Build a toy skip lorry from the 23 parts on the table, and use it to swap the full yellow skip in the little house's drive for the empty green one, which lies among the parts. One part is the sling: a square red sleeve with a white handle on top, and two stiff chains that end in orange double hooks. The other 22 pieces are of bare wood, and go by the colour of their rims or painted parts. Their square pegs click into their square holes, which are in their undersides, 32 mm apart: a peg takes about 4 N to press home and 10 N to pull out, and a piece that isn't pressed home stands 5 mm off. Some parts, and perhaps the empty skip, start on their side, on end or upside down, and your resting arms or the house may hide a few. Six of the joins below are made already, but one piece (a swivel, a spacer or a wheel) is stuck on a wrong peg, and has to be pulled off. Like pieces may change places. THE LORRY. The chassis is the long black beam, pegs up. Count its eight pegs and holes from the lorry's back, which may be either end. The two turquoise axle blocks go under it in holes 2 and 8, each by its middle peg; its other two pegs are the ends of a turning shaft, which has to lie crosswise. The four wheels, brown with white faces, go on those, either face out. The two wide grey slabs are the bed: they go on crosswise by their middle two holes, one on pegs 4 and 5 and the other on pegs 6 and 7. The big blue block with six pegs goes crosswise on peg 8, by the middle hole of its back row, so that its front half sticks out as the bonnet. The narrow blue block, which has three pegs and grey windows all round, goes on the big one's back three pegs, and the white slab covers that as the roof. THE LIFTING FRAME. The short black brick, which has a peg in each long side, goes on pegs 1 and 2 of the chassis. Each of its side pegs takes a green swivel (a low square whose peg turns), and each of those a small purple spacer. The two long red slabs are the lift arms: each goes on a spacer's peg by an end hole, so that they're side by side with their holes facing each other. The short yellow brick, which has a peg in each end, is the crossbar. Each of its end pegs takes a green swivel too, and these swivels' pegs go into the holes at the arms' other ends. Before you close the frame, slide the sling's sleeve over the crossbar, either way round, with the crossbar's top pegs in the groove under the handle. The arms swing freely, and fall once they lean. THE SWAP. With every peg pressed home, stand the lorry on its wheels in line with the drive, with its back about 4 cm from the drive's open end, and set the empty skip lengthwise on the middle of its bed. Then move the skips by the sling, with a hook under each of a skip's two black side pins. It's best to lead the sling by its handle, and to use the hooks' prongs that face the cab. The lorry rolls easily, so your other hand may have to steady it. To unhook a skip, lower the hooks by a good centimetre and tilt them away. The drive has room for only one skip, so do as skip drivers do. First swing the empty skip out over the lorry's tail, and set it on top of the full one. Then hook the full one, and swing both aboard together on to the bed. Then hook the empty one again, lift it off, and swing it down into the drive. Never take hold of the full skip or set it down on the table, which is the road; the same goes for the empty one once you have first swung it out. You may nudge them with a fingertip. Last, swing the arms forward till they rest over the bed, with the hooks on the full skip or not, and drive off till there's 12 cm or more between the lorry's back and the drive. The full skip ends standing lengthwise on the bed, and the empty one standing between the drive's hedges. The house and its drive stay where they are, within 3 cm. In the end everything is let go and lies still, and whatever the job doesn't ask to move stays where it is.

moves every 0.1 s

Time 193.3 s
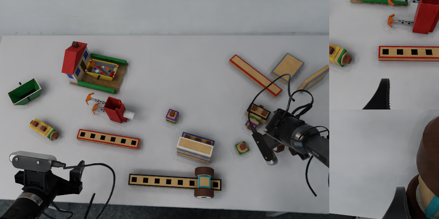C565 R583704319544588519465497594051 L433670295514565575598502480077

R472481500502501511490 L515492499501511502500
R466484499502499513490 L517488499502513503500
R462484499503498514490 L520485499503515502500
R458483499503498515490 L521485499503516502500
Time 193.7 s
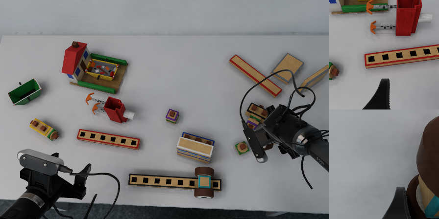C565 R572700319531593521467490594051 L438668294523564573594506465077

R456481499504498516490 L522484499503516502500
R454480498504497517490 L522484498503516502500
R455480498503497517490 L522484498503516502500
R454478498503496517490 L522484497504516501473
